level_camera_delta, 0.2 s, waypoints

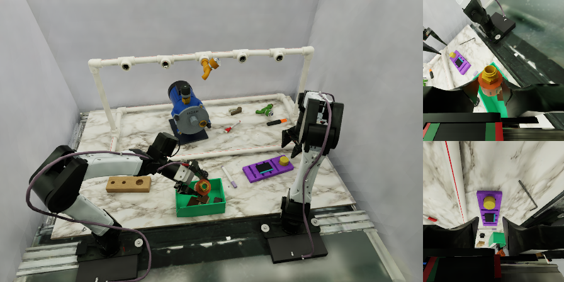R 322 786 761, 2 100 1, 38 0 -93, 56. L -32 747 544, 89 36 -27, -41 37 -83, 52. Camera 886, 0 70 72, 100 0 0

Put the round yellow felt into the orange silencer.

R493511498498502502500 L500500500500500500459
